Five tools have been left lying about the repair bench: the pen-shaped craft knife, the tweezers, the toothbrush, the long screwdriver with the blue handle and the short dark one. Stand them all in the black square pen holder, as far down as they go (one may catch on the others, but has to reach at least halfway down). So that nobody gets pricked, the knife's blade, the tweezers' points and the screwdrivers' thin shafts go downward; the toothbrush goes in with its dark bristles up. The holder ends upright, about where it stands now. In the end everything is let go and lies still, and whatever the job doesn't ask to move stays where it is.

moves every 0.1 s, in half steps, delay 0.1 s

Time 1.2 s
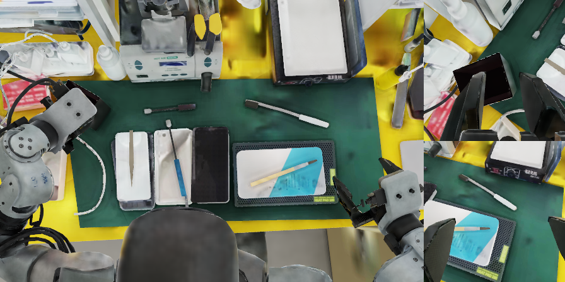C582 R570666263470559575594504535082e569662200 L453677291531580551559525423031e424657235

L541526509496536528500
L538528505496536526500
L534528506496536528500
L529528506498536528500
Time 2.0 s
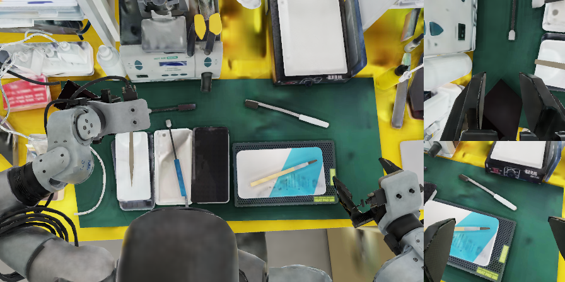C582 R570666263470559575594504535082e569662200 L466687292523592532509531405031e427650247

L522522504500540522500
L521518507500542522500
L519518507500542522500
L514518505500542522500
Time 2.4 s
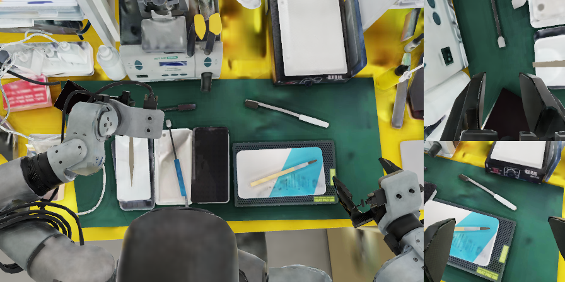C582 R570666263470559575594504535082e569662200 L470692291518595525482528406031e429649250

L512516505501542520500
L510512505501542518500
L510510505499542518500
L508508505497544516500
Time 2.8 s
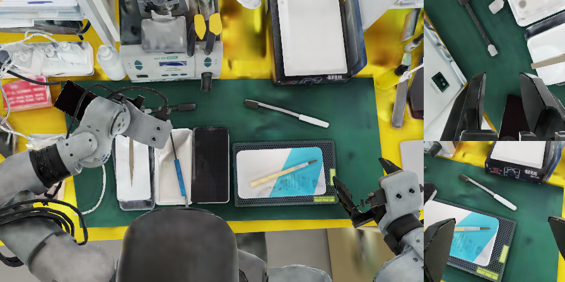C582 R570666263470559575594504535082e569662200 L472696290512598518456522413031e431649253

L506508504497544516500
L504506502497544514500
L504506502495544512500
L502502500495544510500
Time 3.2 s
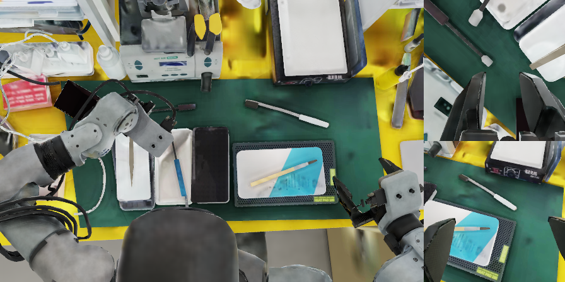C582 R570666263470559575594504535082e569662200 L473699289507599511433513427031e433648255

L500500500493546509500e509478515
L498496498493546509500e507476514
L497496492490544507500
L495498486486544505500
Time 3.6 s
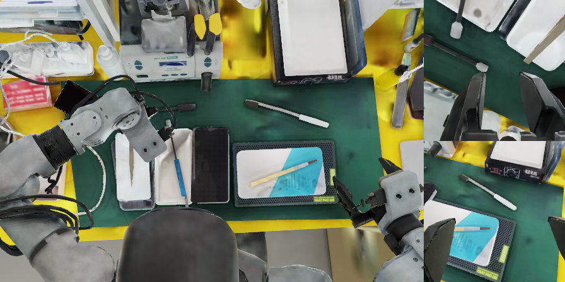C582 R570666263470559575594504535082e569662200 L472701288502600504416504447031e434646257

L497492486486544503500
L495490486484544503500
L495488484484540501500
L499488492490528499500e509478511
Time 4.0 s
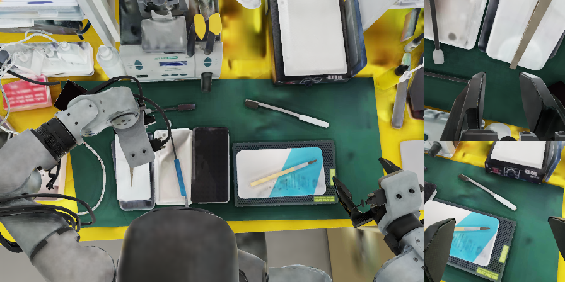C582 R570666263470559575594504535082e569662200 L470701285499600494405497470031e436645259

L500486494492522499500e507474512
L500486494492520499500
L495490490490520499500
L500488494494520496500
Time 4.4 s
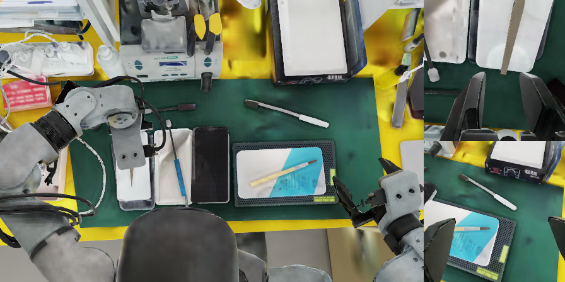C582 R570666263470559575594504535082e569662200 L468700282496599487401494484031e437642260

L500486498494520496500
L500484500496520498500
L502486504498514498500e509480509
L504488506500508498500e507480508
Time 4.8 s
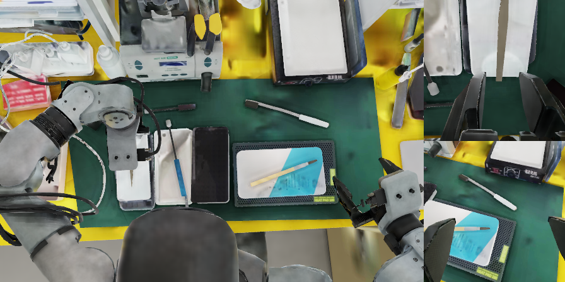C582 R570666263470559575594504535082e569662200 L467700281494598482400493496031e438642261

L508490505
L508492503
L511490507
L511490509504500496500
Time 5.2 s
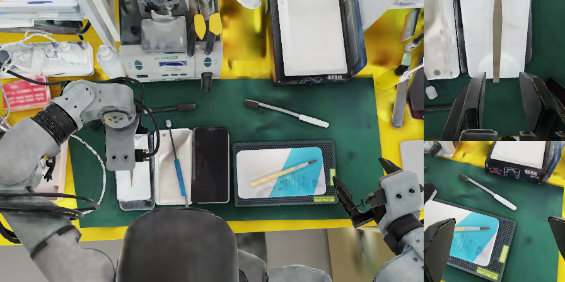C582 R570666263470559575594504535082e569662200 L466700280493598481400492498031e438640262

L509490509504500496500
L509490509
L509488509
L509488509
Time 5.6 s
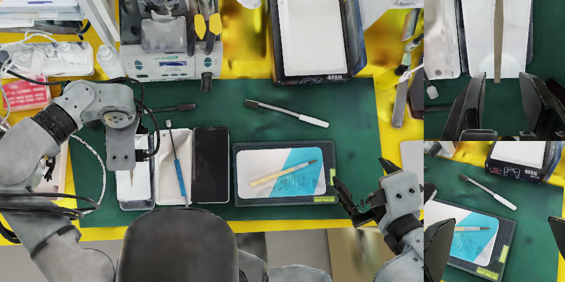C582 R570666263470559575594504535082e569662200 L467700280493598481400493498031e438640262

L507490510
L509490509
L509488509
L507490510
L507490510
L507490510
L509488509
L509488509
L507490510
L507490510
L507488510
L507488510
L507490510
L507490510
L507490510
L507494510504500498495
L507498510504498498495
L505504510
L505506508
L505506510
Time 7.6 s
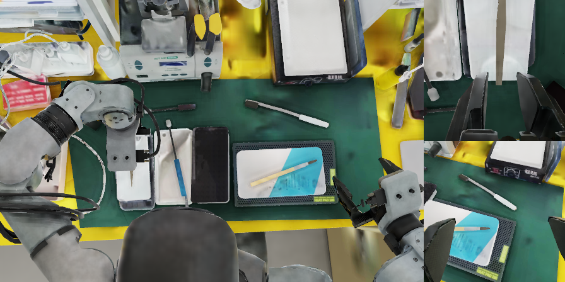C582 R570666263470559575594504535082e569662200 L467701280494598480400494497026e438641261

L505504510
L505506510
L505506510e506492506
L505506510e506492506
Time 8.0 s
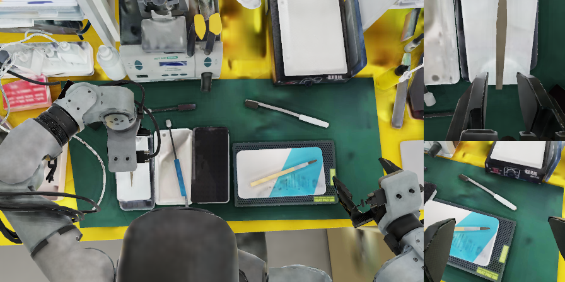C582 R570666263470559575594504535082e569662200 L467703279495598480400494497026e439642262

L503506512
L505508512
L505508512
L505508510
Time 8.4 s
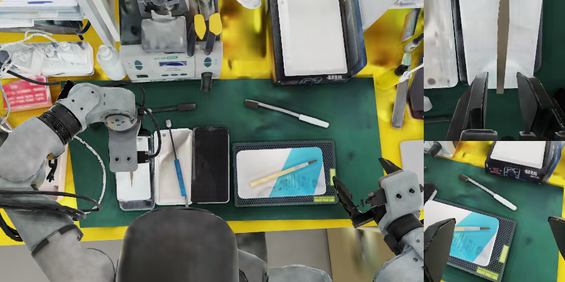C582 R570666263470559575594504535082e569662200 L467705280495598481400494498026e440642262

L500500500500500500500
L500500500
L500498498
L500498502
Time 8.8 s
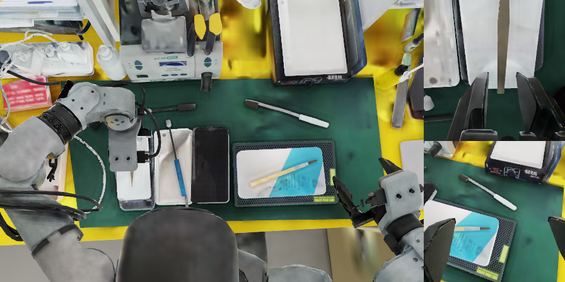C582 R570666263470559575594504535082e569662200 L467705280496598481400495498025e440642262

L500496500
L498496502
L498496502
L498496502
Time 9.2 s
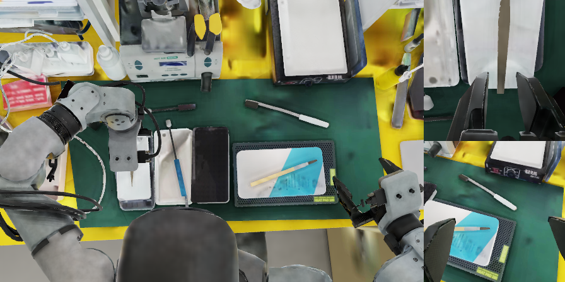C582 R570666263470559575594504535082e569662200 L467705280495598481400495497025e440642262

L498496502502500500475
L498496502502500500475
L500496506502500500488
L503494508502500500493
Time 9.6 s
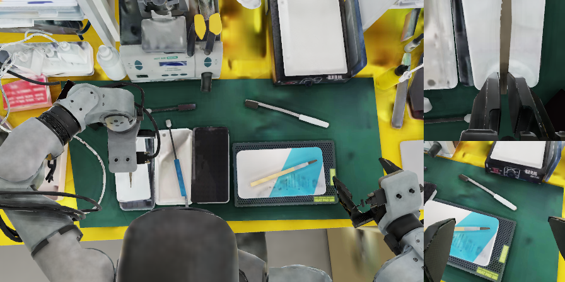C582 R570666263470559575594504535082e569662200 L467705279495598480400495497007e439642262

L503494508502500500494
L502494506502502500493
L502494506
L502494506
L502494506
L502494506
L502496506
L503494508
L503494508
L502496506
L502494506
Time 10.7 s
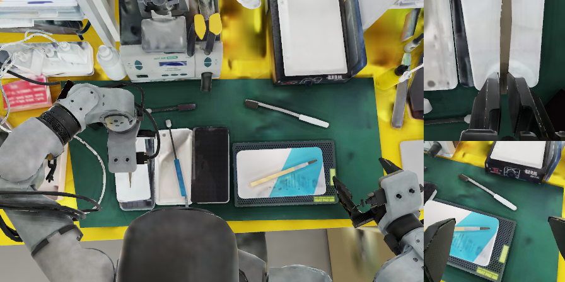C582 R570666263470559575594504535082e569662200 L467705279495598480400495498007e439641262

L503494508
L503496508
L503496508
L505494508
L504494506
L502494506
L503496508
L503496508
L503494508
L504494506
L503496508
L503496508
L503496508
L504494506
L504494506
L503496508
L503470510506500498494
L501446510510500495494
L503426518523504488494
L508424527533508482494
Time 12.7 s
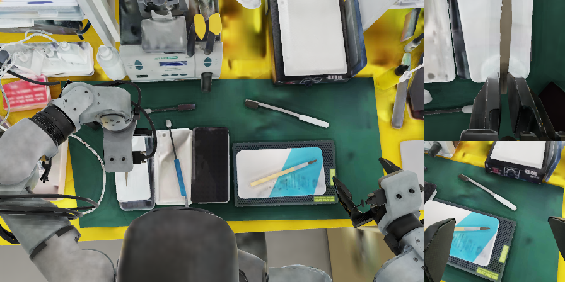C582 R570666263470559575594504535082e569662200 L465700280495599484400495498007e437639260

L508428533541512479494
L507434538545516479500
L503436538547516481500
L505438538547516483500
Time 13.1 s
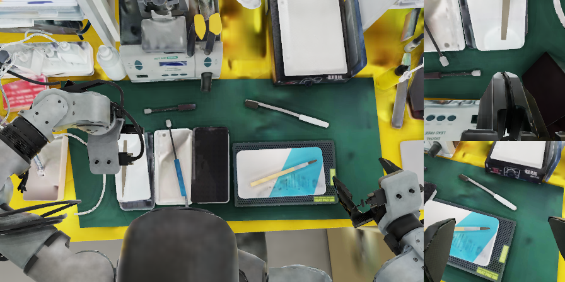C582 R570666263470559575594504535082e569662200 L464690284506600505400506503000e431633254

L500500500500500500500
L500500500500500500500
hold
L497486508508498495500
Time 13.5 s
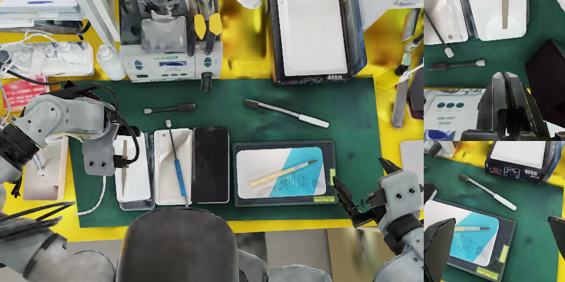C582 R570666263470559575594504535082e569662200 L464688285508599511400508506000e429632252

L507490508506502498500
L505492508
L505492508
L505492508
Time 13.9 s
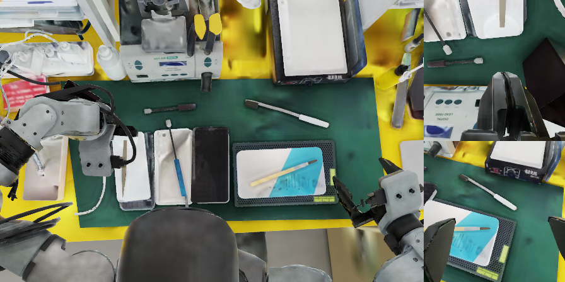C582 R570666263470559575594504535082e569662200 L464687285509599512401508506000e428632251

L505492508
L508498503496502498514
L514504497488502499508
L519516485474502502510
L522522476466502502500
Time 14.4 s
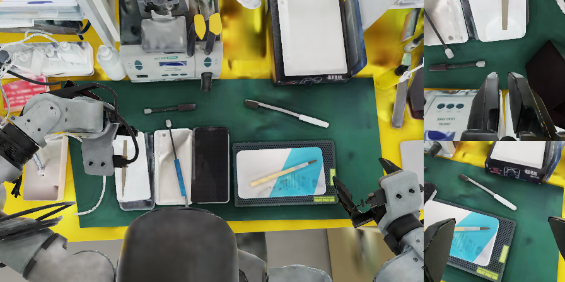C582 R570666263470559575594504535082e569662200 L465689284508599507401508508009e430632253

L517514485476500502500
L507512487480496503507
L505512486480496505507
L507514485480498503500
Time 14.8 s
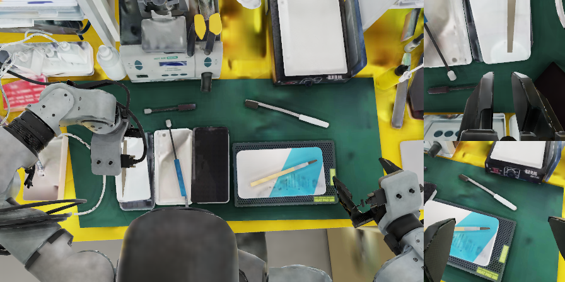C582 R570666263470559575594504535082e569662200 L467693280505599491400505507017e433635257

L503510488484496503500
L499508492488496501513
L500506496492498501513
L498504498494498500507
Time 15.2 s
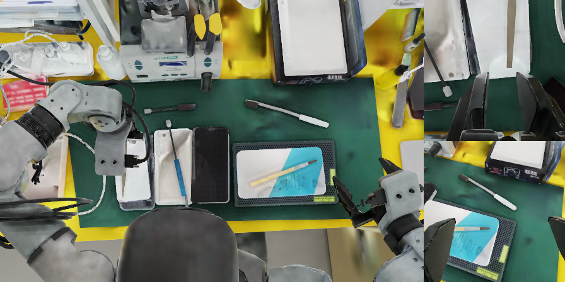C582 R570666263470559575594504535082e569662200 L467696278502598481400503505028e436636259

L498504498496498500500
L498504496496498500500
L500502498496498500500
hold
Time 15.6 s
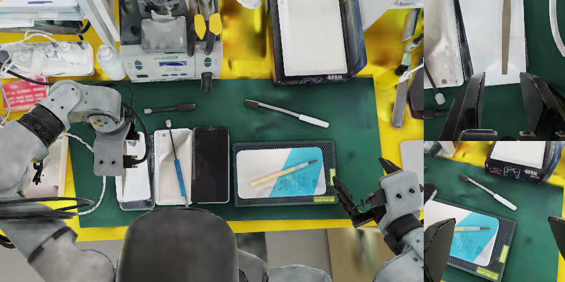C582 R570666263470559575594504535082e569662200 L465697277500597478400501504032e436637260

L504496504
L504496504
L506496504
L506494504
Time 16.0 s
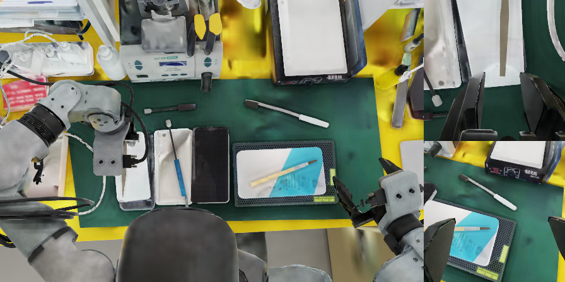C582 R570666263470559575594504535082e569662200 L465698276500597477400501503032e436637260

L506494504
L506494504
L506494504
L506494506
L506494506
L504494504
L504496504
L504496504
L504496506
L504494506
L504494506
L504496504
L504496504
L504496504
L504496506
L504496506
L504496506
L504494504
L504496504
L504496504
L502500506502498500490
L502504506502498500490
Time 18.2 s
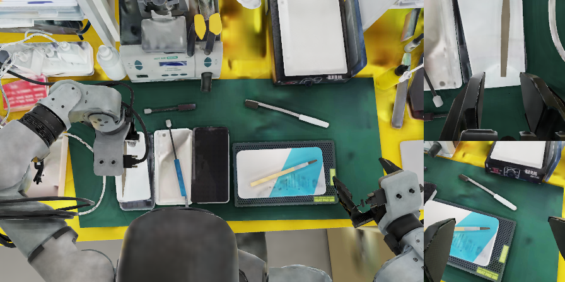C582 R570666263470559575594504535082e569662200 L465698276500597476400501503030e436638260

L502510504502498500494
L500512504
L500512506
L502510506
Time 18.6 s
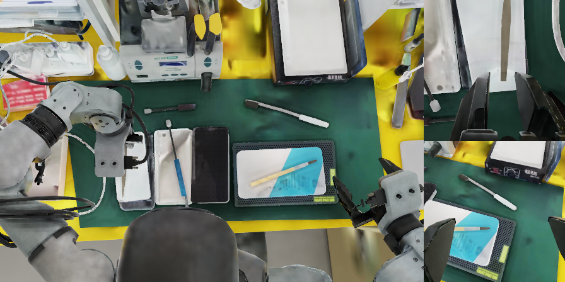C582 R570666263470559575594504535082e569662200 L465700276500597475400501503022e436638260

L502508506
L503508508
L505510508
L505510508
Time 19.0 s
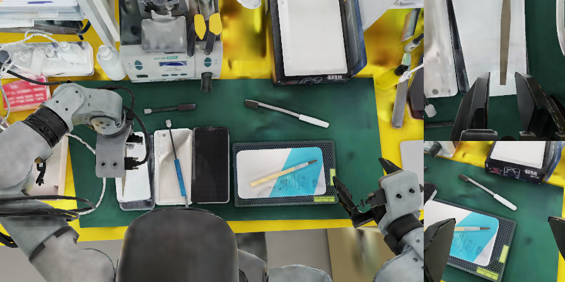C582 R570666263470559575594504535082e569662200 L465702275500597475400501503022e436640260

L505510508
L503510510
L503510510
L503508508
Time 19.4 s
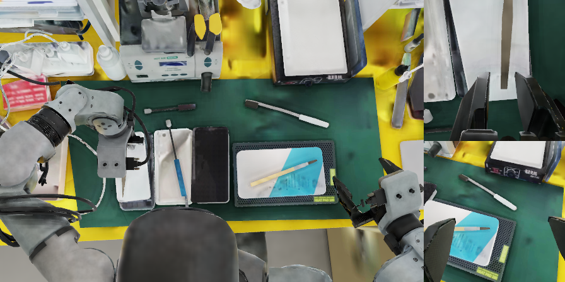C582 R570666263470559575594504535082e569662200 L465704275500597475400501503022e437641260

L504506506
L504506506
L505508508
L500500500500500500500
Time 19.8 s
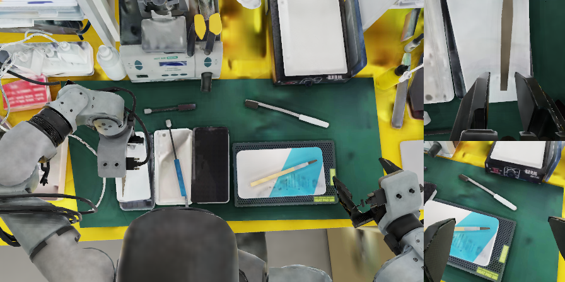C582 R570666263470559575594504535082e569662200 L465705276500597476400501503022e437642260

L500500500
hold
hold
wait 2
L500500500500500500478
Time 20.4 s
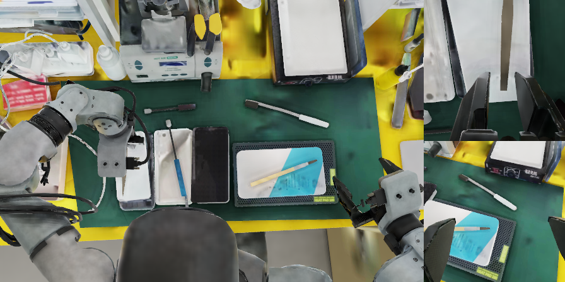C582 R570666263470559575594504535082e569662200 L465705276501597476400501504022e437642260

L500500500500500500478
L500500500500500500490
L500500502500500500494
L500500502500500500494
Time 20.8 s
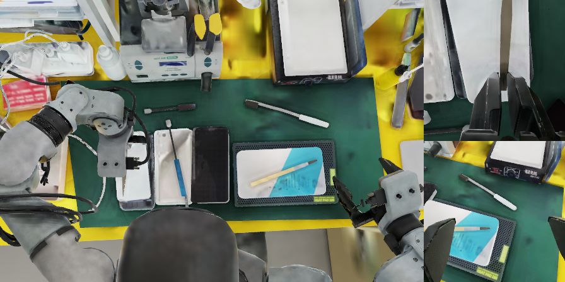C582 R570666263470559575594504535082e569662200 L465705276500597476400501504007e437642260

L500500500500500500494
hold
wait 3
L500476502504500500494
L500450504508500497494
